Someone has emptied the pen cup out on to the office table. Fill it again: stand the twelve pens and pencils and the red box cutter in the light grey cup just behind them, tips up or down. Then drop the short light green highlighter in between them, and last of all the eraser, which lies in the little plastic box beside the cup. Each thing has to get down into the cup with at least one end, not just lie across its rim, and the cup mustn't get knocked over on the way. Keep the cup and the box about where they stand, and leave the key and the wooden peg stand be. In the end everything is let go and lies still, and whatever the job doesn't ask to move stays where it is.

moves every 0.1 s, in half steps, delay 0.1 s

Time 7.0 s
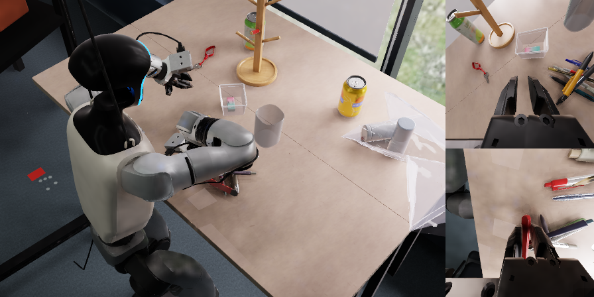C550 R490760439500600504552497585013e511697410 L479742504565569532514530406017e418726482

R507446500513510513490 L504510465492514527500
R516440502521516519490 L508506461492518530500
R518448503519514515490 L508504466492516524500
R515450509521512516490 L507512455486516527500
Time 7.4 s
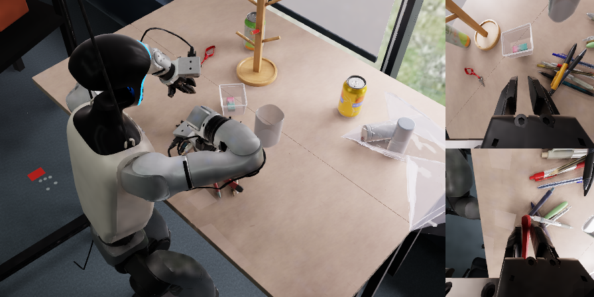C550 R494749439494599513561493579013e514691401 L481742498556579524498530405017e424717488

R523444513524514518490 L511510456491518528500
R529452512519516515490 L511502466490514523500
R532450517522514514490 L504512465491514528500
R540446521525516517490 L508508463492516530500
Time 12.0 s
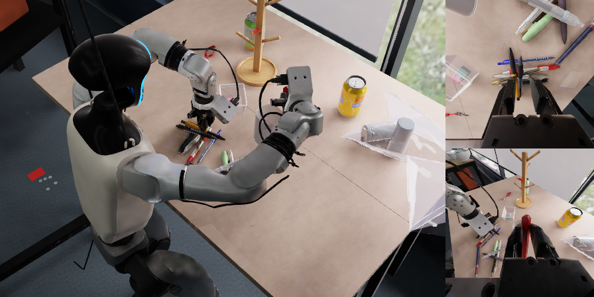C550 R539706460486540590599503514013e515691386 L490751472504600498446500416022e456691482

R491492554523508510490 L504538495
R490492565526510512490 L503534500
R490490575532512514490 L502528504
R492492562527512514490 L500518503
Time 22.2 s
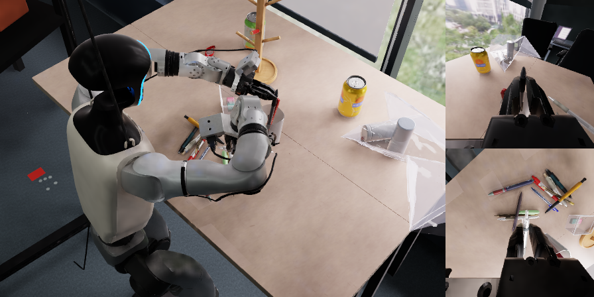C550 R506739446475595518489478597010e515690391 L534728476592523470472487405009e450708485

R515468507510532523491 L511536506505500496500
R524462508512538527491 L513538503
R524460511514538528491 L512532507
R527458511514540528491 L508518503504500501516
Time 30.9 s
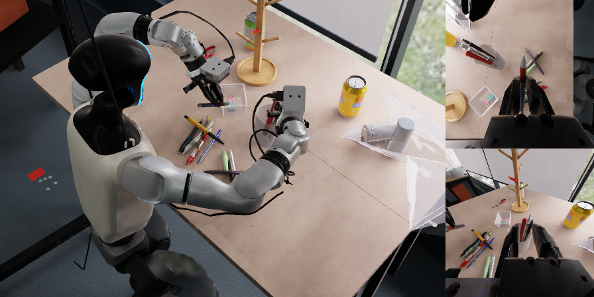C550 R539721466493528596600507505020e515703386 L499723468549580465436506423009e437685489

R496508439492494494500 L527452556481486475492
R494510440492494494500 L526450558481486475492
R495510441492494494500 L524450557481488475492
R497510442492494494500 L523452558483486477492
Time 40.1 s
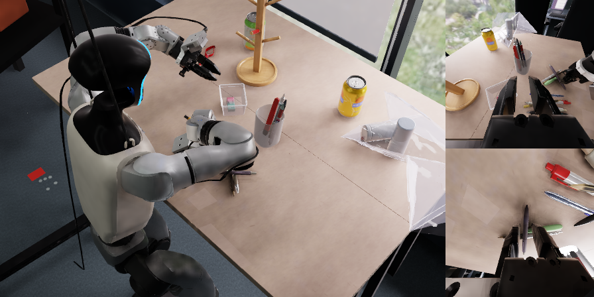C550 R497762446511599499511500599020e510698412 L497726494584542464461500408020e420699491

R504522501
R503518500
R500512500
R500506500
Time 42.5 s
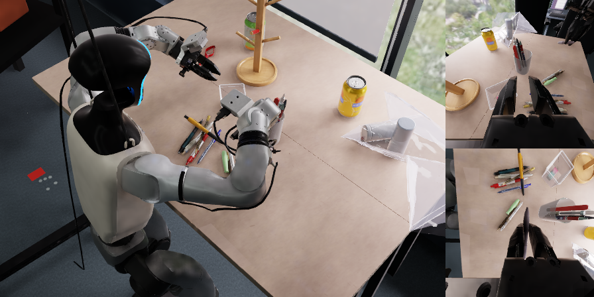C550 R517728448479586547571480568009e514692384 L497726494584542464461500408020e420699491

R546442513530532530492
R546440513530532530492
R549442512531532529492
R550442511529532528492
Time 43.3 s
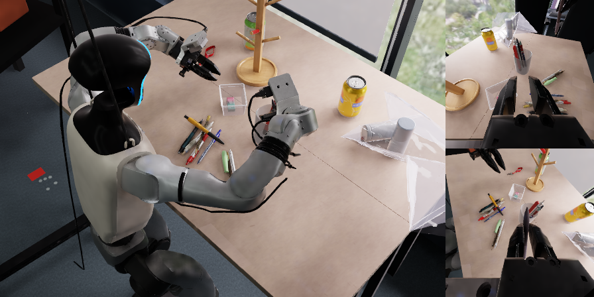C550 R534712451480560577595492531009e514692383 L497726494584542464461500408020e420699491

R535462507520522520492
R515474504513510510492
R500484503508502503492
R498486503506500502492
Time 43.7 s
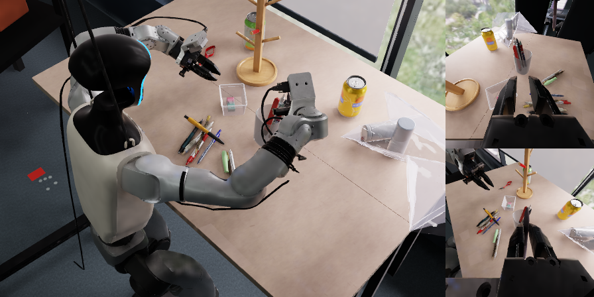C550 R541708452484551584598500518009e514692384 L497726494584542464461500408020e420699491

R496486502
R496488502
R496490502
R499492502
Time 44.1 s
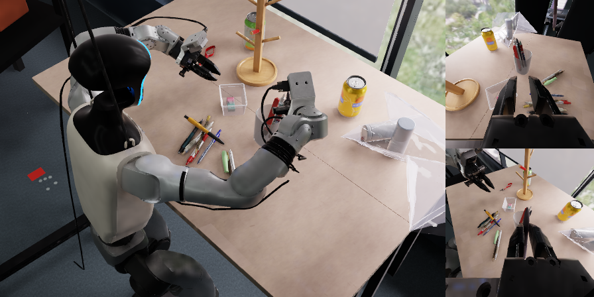C550 R540708452484550585598500518009e514692384 L497726494584542464461500408020e420699491

R500496500
hold
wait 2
R497498518508504503492 L479494521498494499500
R492494537515506507492 L457486543498488496500
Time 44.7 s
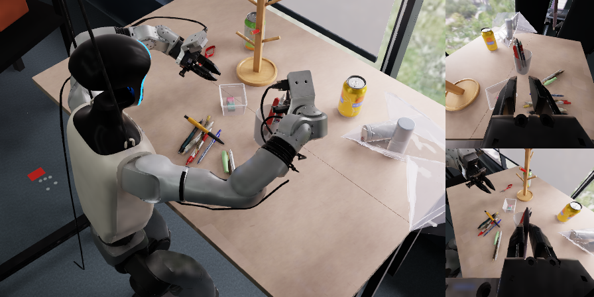C550 R540707452484549586598500518009e514692384 L497726495584542465461500408020e419698491

R488496541517506508492 L456480544498486493500
R487496540517504508492 L460472545499486489500
R489496537515506507492 L455472549497486488500
R489496534514504505492 L458474548497486490500
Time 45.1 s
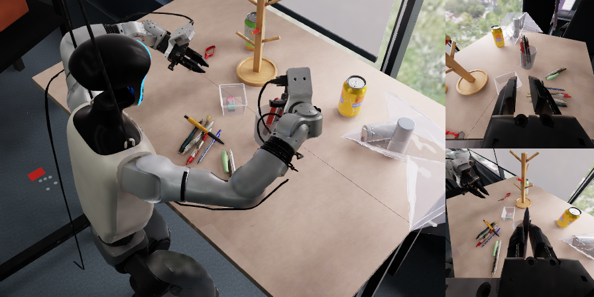C550 R539706459487540591599502514009e515695386 L488725502587541472469500405020e414696489

R489496534515504507492 L458472548497486490500
R489496537515504507492 L452472552497486490500
R487496533515502507492 L454476550497486490500
R485494546522506507492 L452474552499484489500
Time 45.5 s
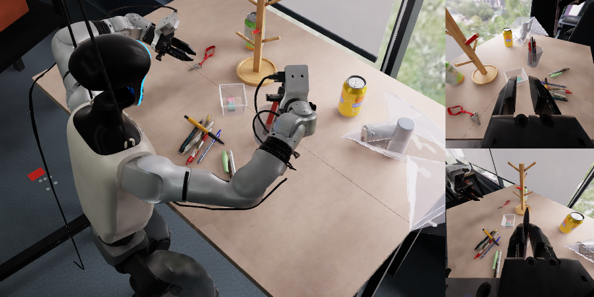C550 R538706464488532594599506510009e515698388 L480722510590538478477499403020e410694487

R481492561528510509492 L448474554499482489500
R478488561528508509492 L452478552499484492500
R483494555525508510492 L473486532499490494500
R487506550524508508492 L488494516500494497500
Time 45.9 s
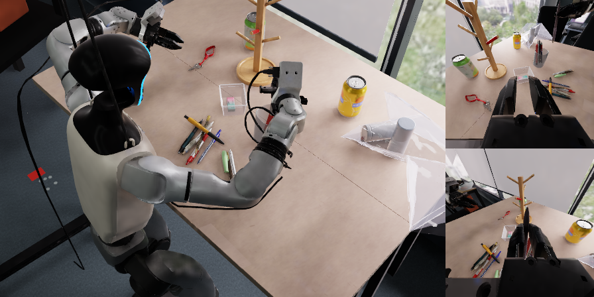C550 R535706474492518598599510506009e515704392 L472718518593533485484500401020e408692486

R487532540516506505507 L495498506
R494546524510504500500 L495498506
R493564510 L496498505
R488578506 L496498505
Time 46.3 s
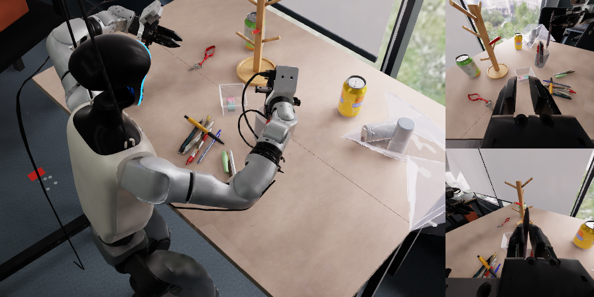C550 R534711479496509600599515503009e513710395 L472718518593533486485500401020e408692486

R486562502 L496500505
R488560503 L498500503
R488568503
R490570510
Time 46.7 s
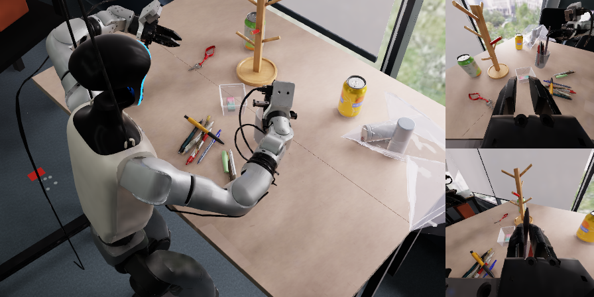C550 R533723479497509600599515502009e511716395 L471718519594532487486500401020e407692486

R496558512
R499542514
R499532514
R496516512498496496516
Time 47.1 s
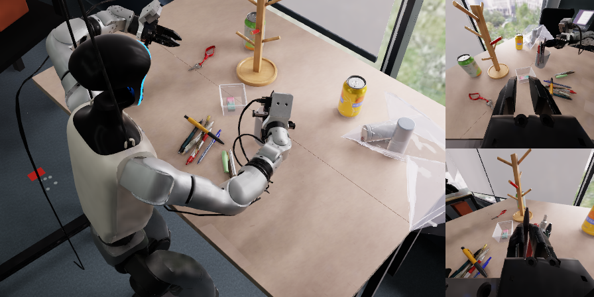C550 R534732481497508600599515502009e509720398 L471718519594532487486500401020e407692486

R491506508498496496516
R491490505498496496510
R491476508500494497500
R475466503487484490500
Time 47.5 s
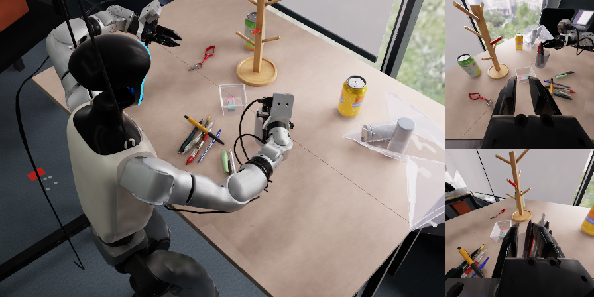C550 R535732482497508600599514502024e509719400 L471718519594532487486500401020e407692486

R460466497478476483500
R440480496470468480500
R423502501467466480500
R420522502466466479500
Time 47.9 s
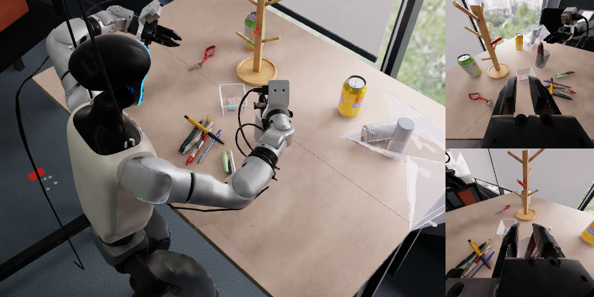C550 R529726482486520597599506513024e512713398 L471718519594532487486500401020e407692486

R424532500467466477500
R427538499467466477500
R432538500467468477500
R430540502466468476500
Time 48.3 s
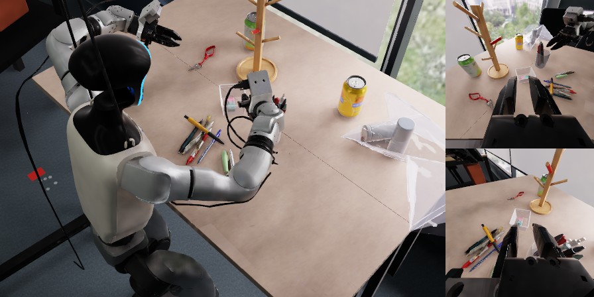C550 R517729482473539588595498531024e513709400 L471718519594532487486500401020e407692486

R432540500466466476500
R436542498466468476500
R438544498467468477500e486490545
R440546499467468477500e481490548
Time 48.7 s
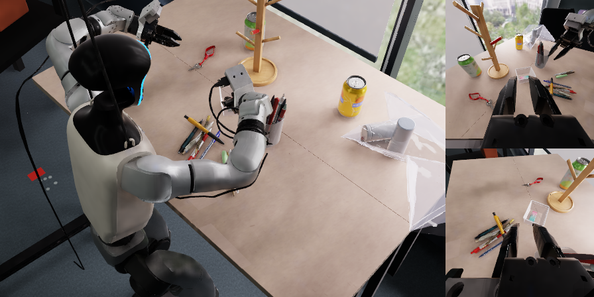C550 R506734483463558572587493549024e512705407 L471718519594532487486500401020e407692486

R444542500468470476500
R450542499468472473500
R450546497467470474500
R470536497478480483500
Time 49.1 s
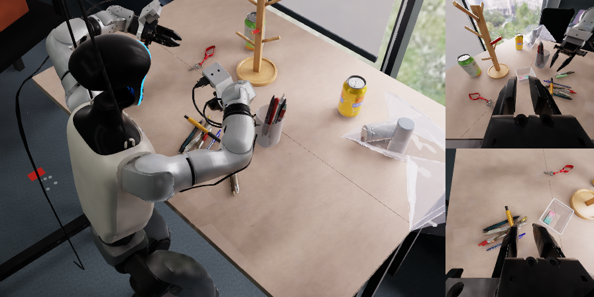C550 R495740484459574553575493566024e508702415 L471718519594532487486500401020e407692486

R478532496479484484500
R480530497482484484500
R473530499481480483500
R487522497487488487500
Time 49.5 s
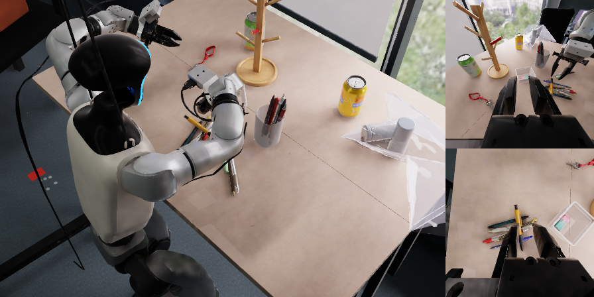C550 R488744484460583539566496575024e503701422 L471718519594532487486500401020e407692486

R494520498489490489500
R494520498489490489500
R490520500490488487500
R493518500491490488500
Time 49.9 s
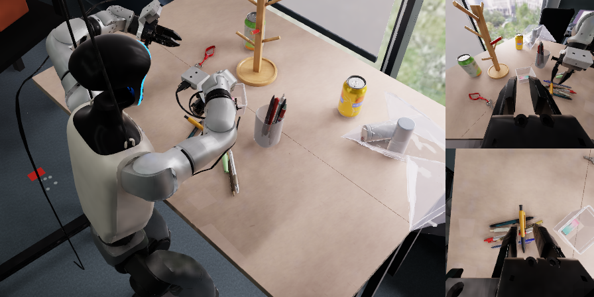C550 R486747484462587531561499579024e500700425 L471718519594532487486500401020e407692486

R494518498491490488500
R494518498491490488500
R496518499491490488500
R501514498495494491500
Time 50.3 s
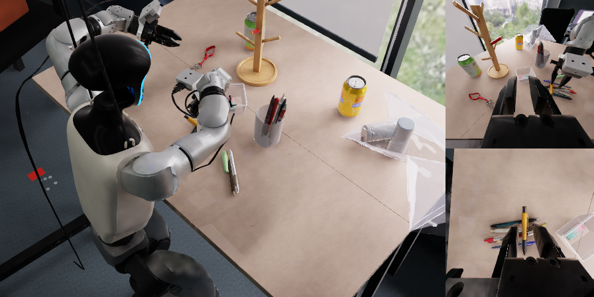C550 R483750484463589525557500582024e496700428 L471718519594532487486500401020e407692486

R504508498496496492500
R507506498498498493500
R505506496499498494500
R502506497498496496500
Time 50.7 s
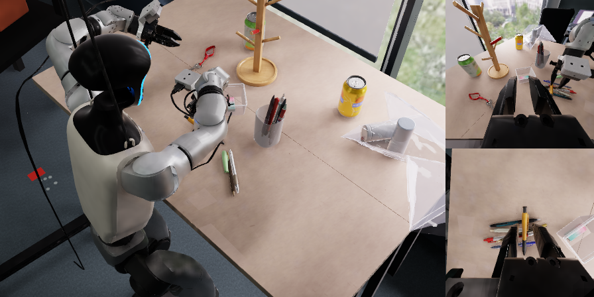C550 R483750484464590524556500583024e495701429 L471718519594532487486500401020e407692486

R502506497
R504506498
R504502498
hold
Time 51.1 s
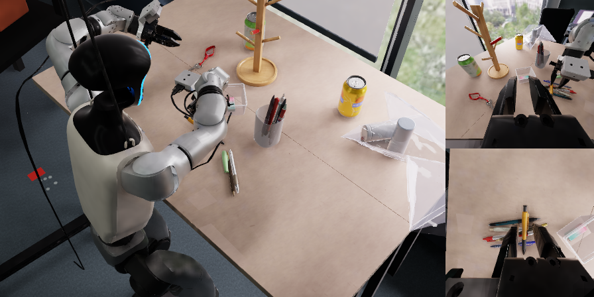C550 R484751484465591523555500583024e495701429 L471718519594532487486500401020e407692486

hold
hold
R498516503
R494530508500502497500
R490538510
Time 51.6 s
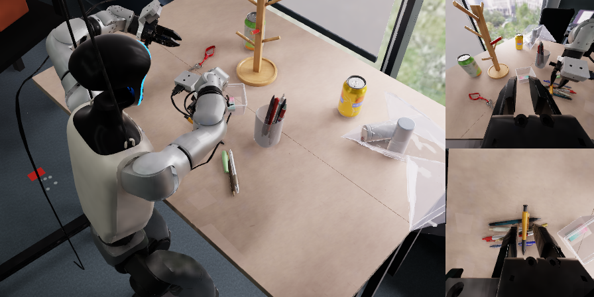C550 R483752484465591522555500584024e494701430 L471718519594532487486500401020e407692486

R493538510
R495532506
R498528506
R499520504
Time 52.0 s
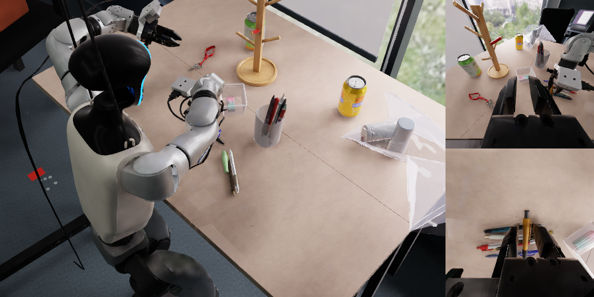C550 R481758485466591522555500583024e489705432 L471718519594532487486500401020e407692486

R498518503
R502510501500500500495
R501508498500500500495
R502504497498500499485
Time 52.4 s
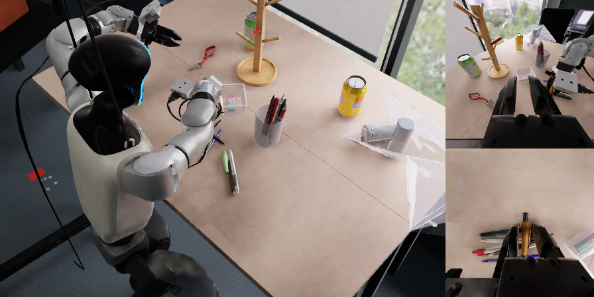C550 R481760486466591523555499583021e487706432 L471718519594532487486500401020e407692486

R501504496498500499488
R501492498498500499486 L503510482509514505500
R501478498498500499490 L510520465518526509500
R510450493502506501490 L513526454525532514500
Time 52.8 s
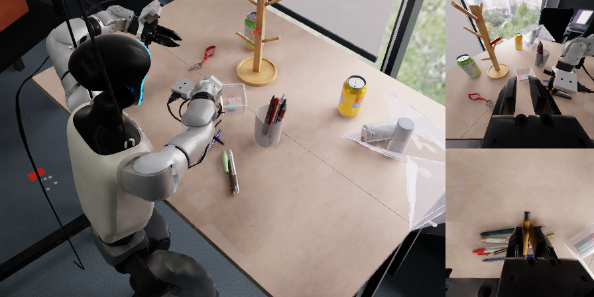C550 R481759486467592523555499583010e488705432 L471718518593533485484502401020e407692486

R515432487505510506490 L514524453525532514500
R510432487507510508490 L511520460520528510500
R505434484510510513490 L511522460520528510500
R516432482515516514490 L512522459520528510500
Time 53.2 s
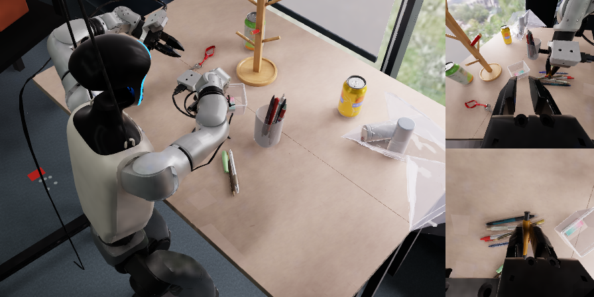C550 R486750484468591527559497580010e497700428 L473722512587543475467512406020e408692486

R525436481515518514490 L511520460520526510500
R521442479515518514491 L511520460520528510500
R528440476516518515491 L512522459521528509500
R533444477516518515491 L511520463520526507500
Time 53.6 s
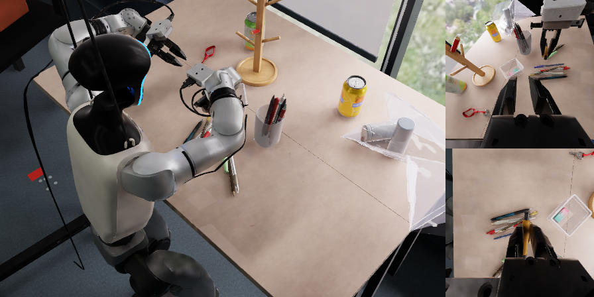C550 R492740480467587537569494573010e505696419 L474725506580551468453520414020e409693487

R533446477516518515491 L512520461520526510500
R538446474517518513491 L513520460521528511500
R540448475517518513491 L511520463520526510500
R540450475517518513491 L508520463520526510500
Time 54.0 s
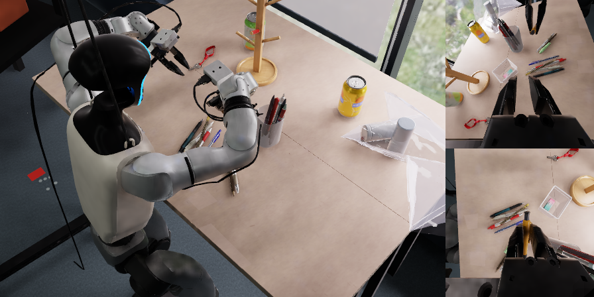C550 R501732474468581549577493563010e511695410 L476728501571560463440526425020e410693487

R542448475519518515491 L509520462520528510500
R544450476519518512491 L511518463518526509500
R544450476519516512491 L509522462520526510500
R548450474520518513491 L509522462521528511500
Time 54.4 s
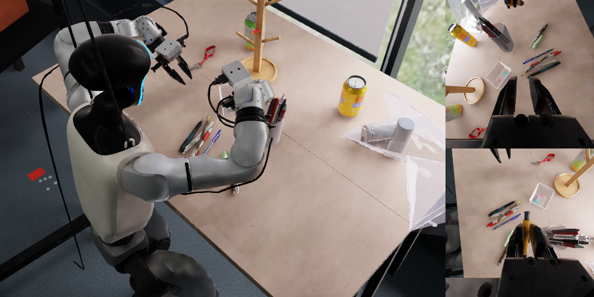C550 R510725469470575559585493552010e514694400 L478731495563567461428529437020e412694488

R547452475519516512491 L511520463520526510500
R548452474520516513491 L510520465520526510500
R552452472520518513491e502508464 L508522461521528511500
R552454472519518512491 L508520463520528510500
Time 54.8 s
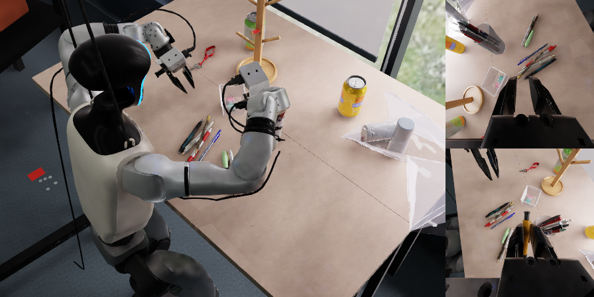C550 R519719464472568568590494543010e515694393 L480734490553575460419531451020e414695489

R555452474521520509491 L508522463520528510500
R564452469521522509491 L508522463523528510500
R559458470518520509491 L507520465521526509500
R556456470520518510491 L507520465521526509500
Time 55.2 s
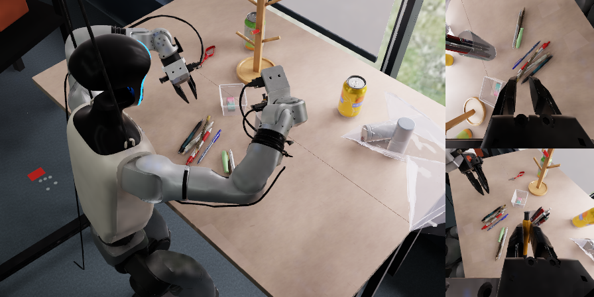C550 R530714458478560577595497530010e515695388 L481737484542582462410530467020e418696490

R558456467521520511491 L508522463523528510500
R556458470520518510491 L508520466521526509500
R533470483515510507491 L510522465524528511500
R512482494508504503491 L511526460527532514500
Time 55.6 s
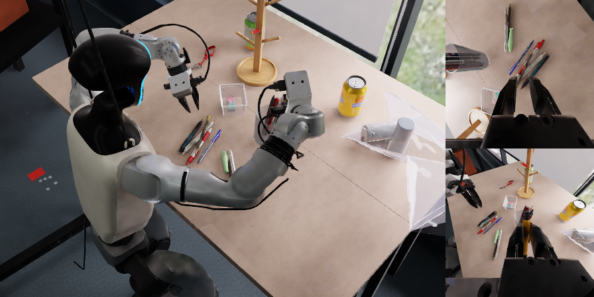C550 R539709453484552584598500519010e515694385 L483740478532589466405528484020e423697491

R501486498 L511530453530538513500
R498488499 L509530456532538514500e562520498
R498488499 L510530457532538514500e566518493
R498488499 L515528458531538512500
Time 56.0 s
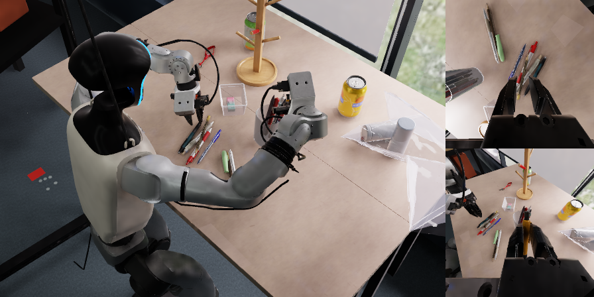C550 R540708452484551585598500518010e515694385 L485745470517595474402519508020e432700491

R499490502 L510518477522524507500
R499494502 L507518478521522506500
R499496502 L507516478521522506500
L511516473521526506500
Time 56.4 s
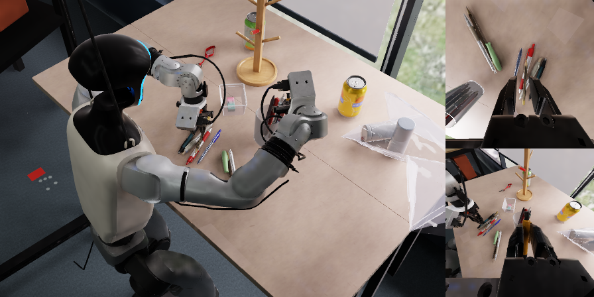C550 R540707452484550585598500518010e515694385 L487749465507599485404511524020e441701490

L507510485515518504500
L507510490513514503500e527484491
L507510490512514501500e526482490
L505512486512514501500
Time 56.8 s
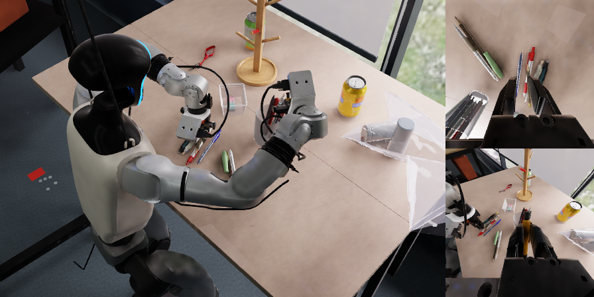C550 R540707452484549586598500518010e515694385 L488751462503600493406505535020e447701488

L502514484509514505500
L505510486510514503500
L509510489512516501500
L508506493510512500500
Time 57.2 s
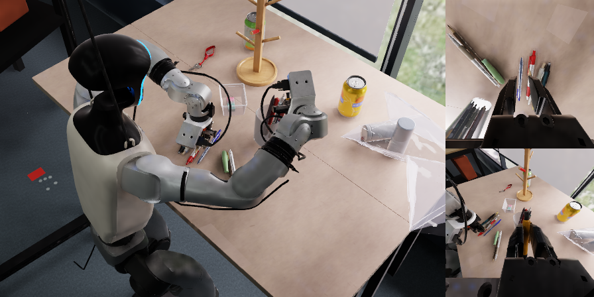C550 R540707452484549586598500518010e515694385 L488754459499600496409501541020e451700486

L508502496507508498500e513486493
L507498498505506496500e508484496
L504498495
L500500493
